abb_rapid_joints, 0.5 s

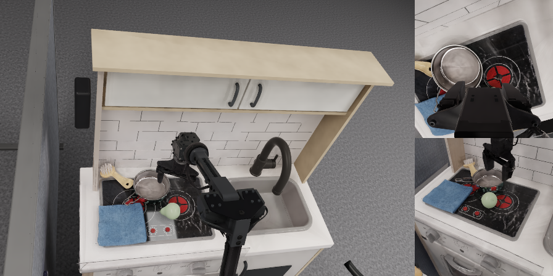R joints 4 18 8 1 62 21, 354 28 88, 3 1 -100, -32 -95 -2, 56. Camera -208 243 886, 63 -30 -72, -18 -96 24
MoveAbsJ [4.1,18.1,7.6,1.3,61.6,21.3], vmax, fine, tool0;
g_MoveTo 56.0;

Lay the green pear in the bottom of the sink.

MoveAbsJ [4.9,12.0,18.3,-0.8,52.3,-6.0], vmax, fine, tool0;
